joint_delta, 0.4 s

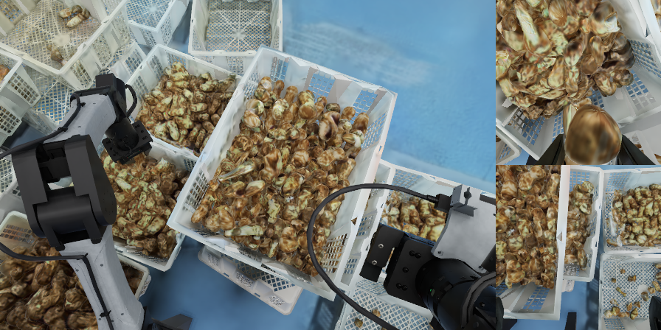R joints -12 77 98 -84 -5 -10, 272 -191 687, 47 0 -88, -1 -100 0, 98. L joints 31 135 99 -55 0 -23, 371 372 346, -3 -1 -100, 81 -59 -2, 34. Camera 160 3 1119, 34 11 -93, 33 -94 1

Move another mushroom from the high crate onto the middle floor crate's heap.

L541611562553500409498
